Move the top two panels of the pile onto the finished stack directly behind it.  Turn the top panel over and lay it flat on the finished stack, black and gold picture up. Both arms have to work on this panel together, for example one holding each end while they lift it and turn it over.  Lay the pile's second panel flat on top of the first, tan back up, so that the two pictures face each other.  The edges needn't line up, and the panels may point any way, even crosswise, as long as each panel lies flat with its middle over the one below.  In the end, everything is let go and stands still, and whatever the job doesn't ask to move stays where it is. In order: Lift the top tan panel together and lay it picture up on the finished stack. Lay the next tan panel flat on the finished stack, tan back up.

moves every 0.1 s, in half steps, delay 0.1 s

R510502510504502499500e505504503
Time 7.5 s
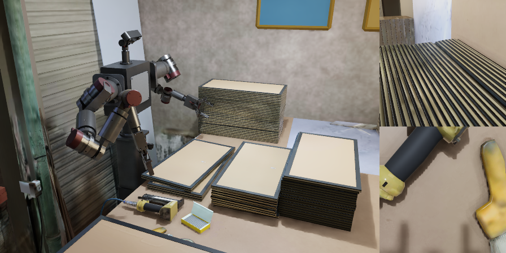C520 R459680585526596490533481407083e409636555 L540676804588535468467594511083e408629863

R540504535513506494500e517514512 L498504501
R579510568527514489500e534528524 L498504501
R615512601539520487500e552542540 L498504501
R640516626547524488500e567550556 L498504501
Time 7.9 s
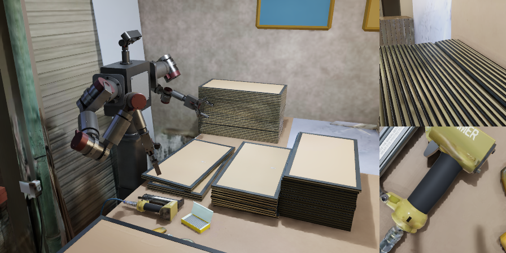C520 R470682595531595500524492403083e414640559 L540676804588535468467594511083e408629863

R661518646550528489500e574552571
R671526658548532490500e579552588
R672532670545534493500e582548604
R663540677539532495500e580540615
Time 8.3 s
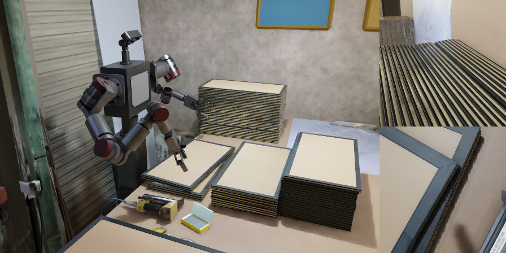C520 R503688624541588524501525403083e428650574 L540676804588535468467594511083e408629863

R649548683530526496500e574530623
R632552684521522494500e567518628
R611548683514518492500e556510629
R587540676509512488500e544502623
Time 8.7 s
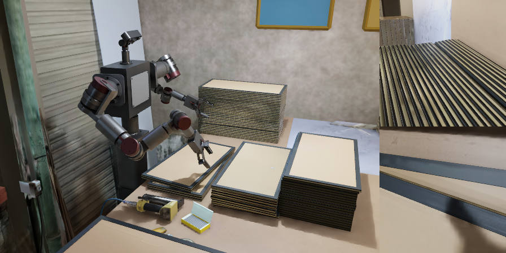C520 R533699659550581531482544412083e442656598 L540676804588535468467594511083e408629863

R566530662503506485500e532496615
R549520643500502484500e522492600
R533510619499500486500e516490582
R522502590497498487500e510490561
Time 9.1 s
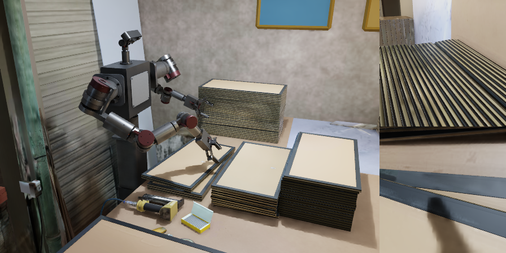C520 R545705687559575530481548414083e448656618 L540676804588535468467594511083e408629863

R511498553498498491500e506494536
R503498520e503496513
hold
R503498498
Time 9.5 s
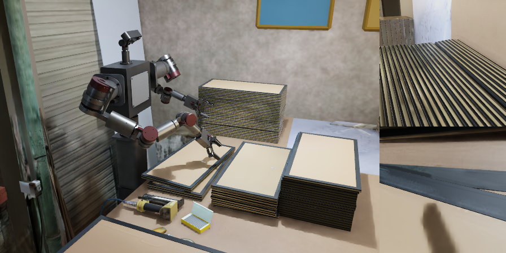C520 R548706699563572530485549414083e449655627 L540676804588535468467594511083e408629863

R503498498
R505498496
hold
hold
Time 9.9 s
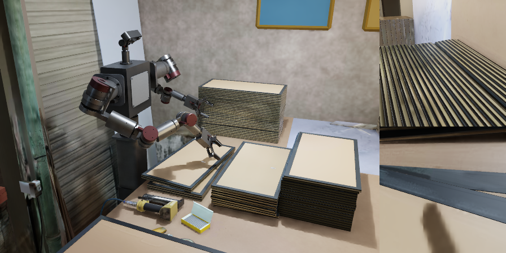C520 R548706699563572529485548414083e449654627 L540676804588535468467594511083e408629864

hold
hold
R506510498 L496504501502506503460
R509520495 L490506500502510506460
R512524493 L489508499503512508466
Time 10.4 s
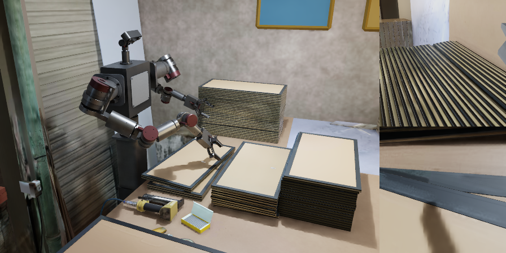C520 R549707699563572529485549414083e449654627 L540677804587537466465593512063e409628866

R509518495 L492506499504510505485e520480535
R504520499e488508514 L486510498502512506500
R503524500e485512517 L483512501503516508500
R497530500 L481514502503518508500e499486508
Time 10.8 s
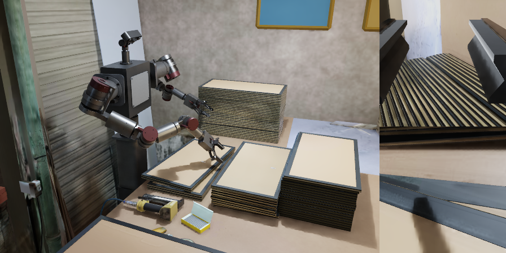C520 R551710698564571529486548414083e449655628 L538678804582540460463592516039e412624871

R497530500 L482514499503518508500
R498522501 L489508499498508507500
R498518501 L486510501501512504500e489510486
R500518500 L480512500501514504500e481518476
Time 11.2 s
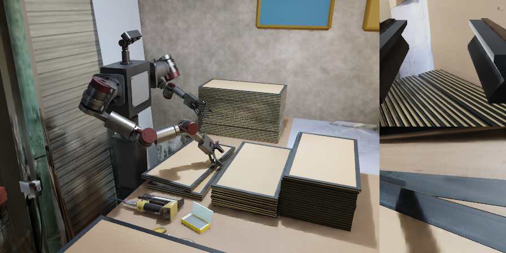C520 R551715698564571529485549414083e446657629 L534681804574545451461589522039e413622873

R487512503 L481514502504514502500
R475504507 L483510498500512503500
R471502508e478518505 L484510500500510503500
R472504507e477518506 L486510501500508503500
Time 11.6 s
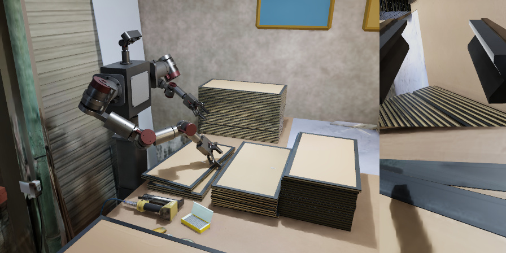C520 R549717699564571529486548414083e444658629 L530683804568548445461588528039e410623871

R469506509 L484510500500510503500
R469504509 L484510500500510503500
R469504509 L483510501500508500500e494512489
R469506506 L483510501500508500500e492514486
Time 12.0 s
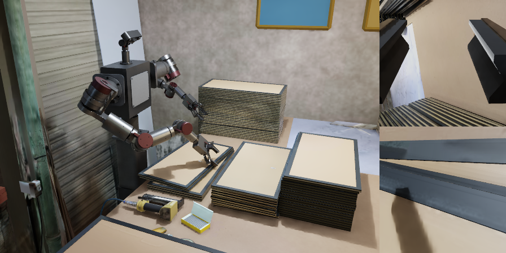C520 R544716700564571529486548414083e441661630 L527685804564549440462587530039e410624870

R469506506 L483512501498508501500
R481494505 L480512500497510500500
R491484502 L477514500497510500500
R497486500 L484510500498508501500
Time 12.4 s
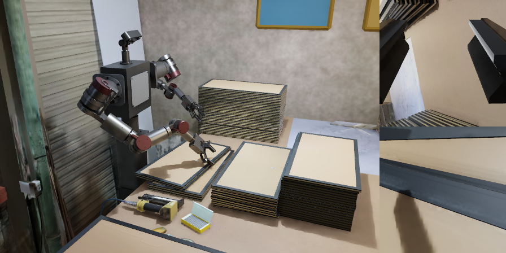C520 R539716701564571529486548414083e438663629 L523688804560549436464587533039e409626868

R489494506 L486508501498506501500
R479500512 L483512501499508498500
R476500514 L483512501499508498500
R474502515 L480512500497506500500
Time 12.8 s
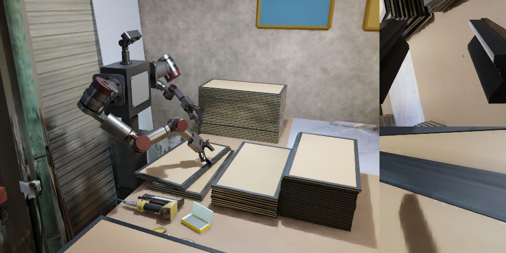C520 R536714702564571529485548414083e438664630 L519691804555548432466588534039e409628867

R474502515e498504497 L477512500497508500500
R473504514e499502496 L480512500497508500500e504498505
R474502513 L480512500499506498500e504498505
R474502513 L477514500499506498500
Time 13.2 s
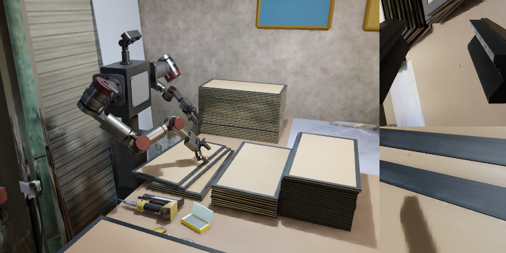C520 R531714706564571529486549414083e436665630 L515693804552546428469589535039e409629867

R474502513 L478514502497508500500
R473504514 L480512500497508500500
R472502517 L477512500498508497500
R474502515 L478512502498506497500
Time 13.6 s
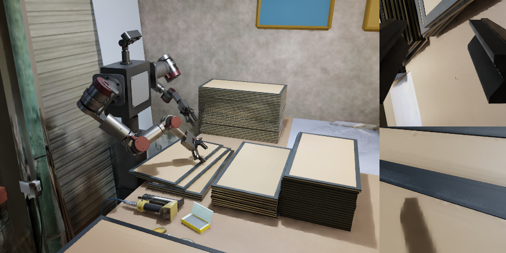C520 R527714708564571529486549414083e434666631 L510696804548545425472589536039e409629867

R486492508 L480514500496506498500
R494484502e515492493 L477514500496508498500
R500480500e520490490 L477514500497506500500e505498506
R500480497505492493460 L477514500499506498500e505496506
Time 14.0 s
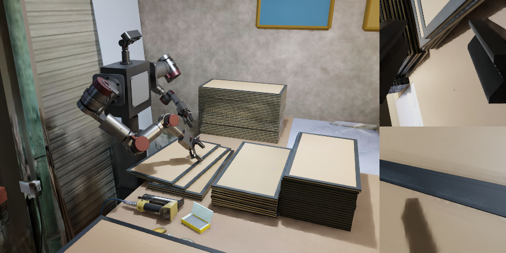C520 R523713710563572529485549414083e434666630 L505699804545542421476591535039e410631866

R499482496510484487460 L476514501498508497500
R496490488512484486465 L476514501496508498500
R496492488510486487484 L477514500496506498500
R497496490511488489500 L478512502498506497500
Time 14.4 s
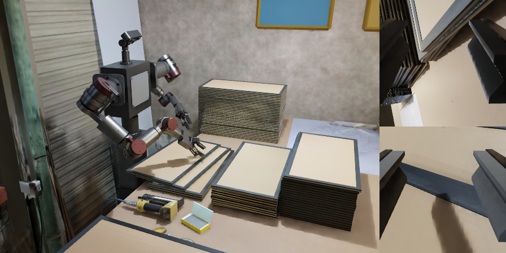C520 R523708710566563541498555417040e432668621 L500702805541540418479592534039e410632867

R498494491510488490500 L480510500499506498500
R497498490507490492500 L484510500
R498496491507492492500 L486510501499504498500
R498498494507492492500 L486508501498504497500
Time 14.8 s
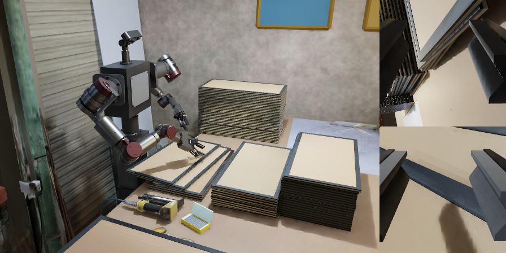C520 R522706709566555550510561421039e429669611 L496704805539539416482592534039e411633867

R499498493507492492500 L487508500496504498500
R499498493507492492500 L489506499e507498509
R499498493505494493500 L490506500499504498500e506494511
R499500493503496495500 L488506501
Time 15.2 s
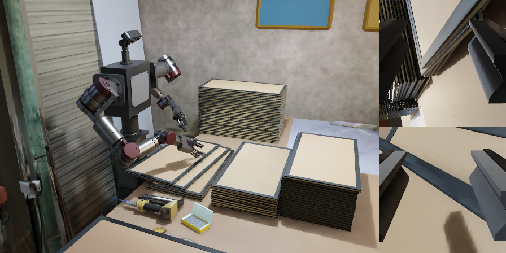C520 R522705709566549557518564425039e427668604 L494705805537536415485593533039e412634867

R500500497502496496500 L493504501
R500500497503496498500 L493504501
R499498498505496496500 L493504501500502500500
R499498496503496495500 L492504499
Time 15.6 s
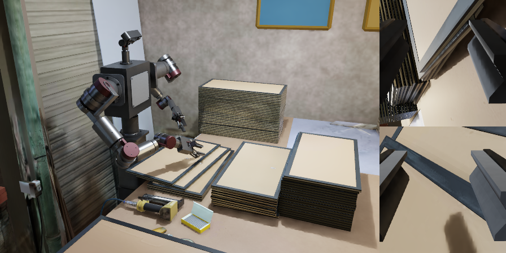C520 R521705708565545561522565427039e427668601 L492706805536536414485593533039e412634868

R499500496 L493504501499502498500
R500500497502496499500 L494504499
R502498499503496498500 L494504499498502501500
R502498496e493502495 L496502501
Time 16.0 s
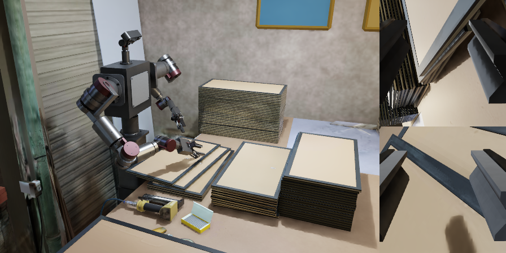C520 R521705708564543564526566429039e427667598 L490707805535536413486593533039e413634868

R500500497502498496500e490504497 L497502500499502498500
L497502500
R499500498503496498500 L497502500
L494502499
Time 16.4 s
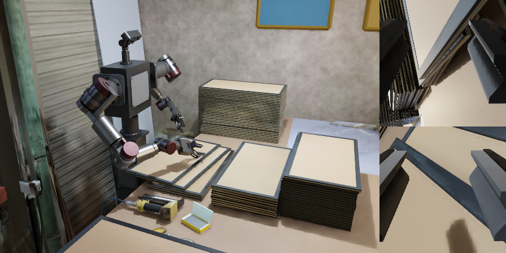C520 R521705708564540565528566431039e427667597 L489708805534535413487594532039e413635868

R503498495502498496500e496500495 L494504499500502500500
R502496499e493502498 L496504501e507498509
R500500497502498499500 L496502501
R500498497502496496500 L496502501
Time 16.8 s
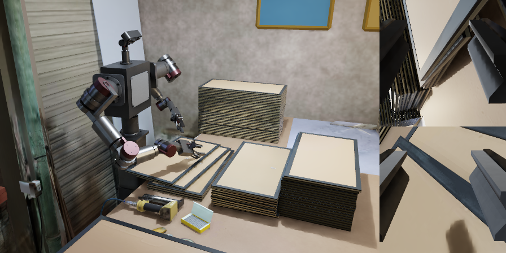C520 R520705708563539567531567432039e427666596 L489708805534534412488594532039e414635868

R502496496e497500492 L496504501500502500500
Re490504500
hold
hold
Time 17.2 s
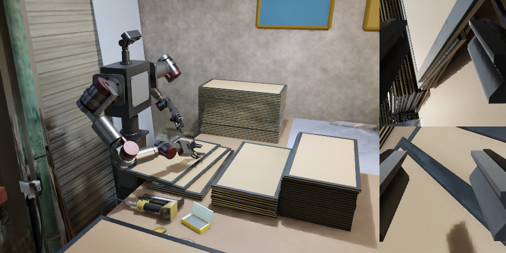C520 R521704707563538568532567433039e427666595 L488709805533535412487594532039e414635869

hold
hold
hold
hold
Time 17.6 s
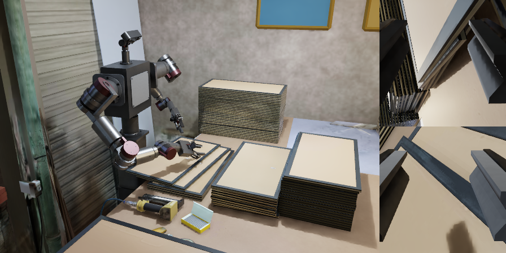C520 R520704708563537568532567433039e427666595 L488709805533535412487594532039e414635869

R500498500500500497500e500500497
R498492501501500492500e493504501
R497486502500500487500e477514506
R494478502501502482500e461522513
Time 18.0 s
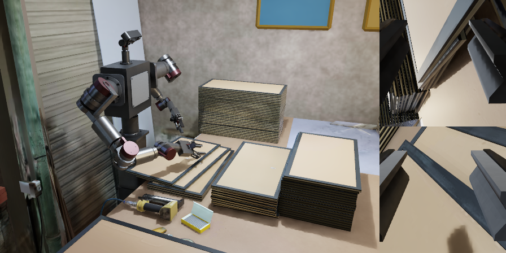C520 R521703707565535568535565433039e425667595 L488709805533535412487594532039e414635869

R493470498500506474500e447528516
R491466492498508468500e435530521
R488462481496510465500e422530523
R482460468493514462500e410528528
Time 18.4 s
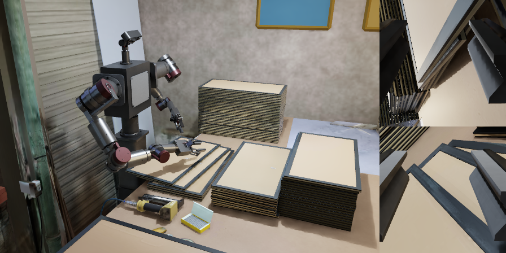C520 R521696705574521564546555430039e414672598 L488709805533535412487594532039e414635869

R478460453489520460500e398524532
R473462437483524460500e389518534
R465466423476526460500e382508534
R454472412464528457500e374498538
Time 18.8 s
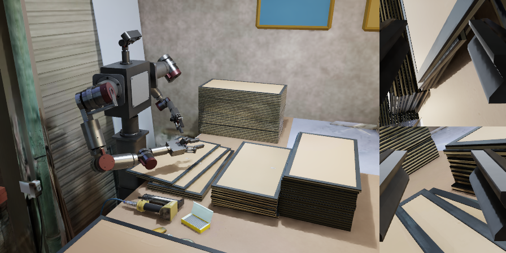C520 R517686694586503551548531418039e394676605 L488709805533535412487594532039e414635869

R440482405458530459500e371486540
R426492403452530464500e371474540
R413502406442528469500e371460540
R400512416436524474500e377448541
